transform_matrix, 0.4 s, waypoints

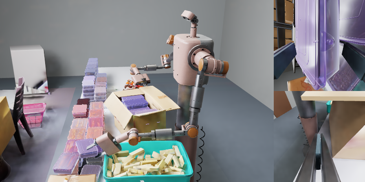R 256 -366 259, -31 83 -47, 94 34 -1, 0. L 678 356 130, 83 -19 -52, -55 -13 -83, 77. Camera 563 1774 1029, -10 -93 -34, -99 10 0
right matrix: -0.157 0.939 -0.305 0.256 0.445 0.343 0.827 -0.366 0.882 -0.006 -0.472 0.259; gripper: 0.000
left matrix: -0.090 -0.546 0.833 0.678 -0.972 -0.135 -0.194 0.356 0.218 -0.827 -0.518 0.130; gripper: 0.077

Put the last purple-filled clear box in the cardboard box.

right matrix: -0.157 0.939 -0.306 0.256 0.446 0.344 0.826 -0.366 0.881 -0.007 -0.473 0.259
left matrix: -0.090 -0.546 0.833 0.678 -0.972 -0.136 -0.194 0.356 0.219 -0.827 -0.518 0.130; gripper: 0.059
